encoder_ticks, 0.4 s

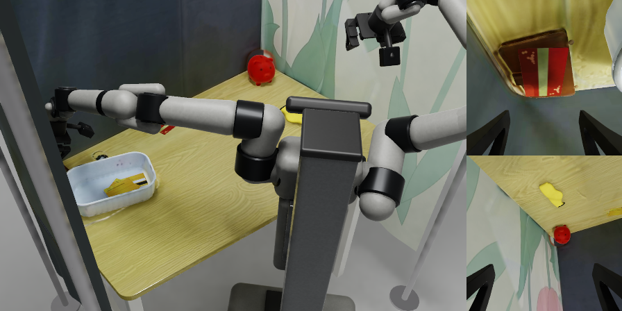R joints -24 127 58 -115 58 -73 -86, 309 -92 440, 47 17 -87, -34 94 1, 89. L joints -79 84 -100 -34 9 -19 -64, 149 762 89, -21 27 -94, -78 -63 0, 63. Torso joints 429. Base. Camera -797 81 1031, 73 11 -67, 15 -99 0
1778,3492,2704,735,2711,1216,1070,89,1150,3004,911,1662,2146,1832,1323,63,429,0,0,2048

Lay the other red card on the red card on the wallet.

1778,3492,2704,735,2711,1216,1070,89,1149,3007,910,1661,2145,1833,1322,63,429,0,0,2048
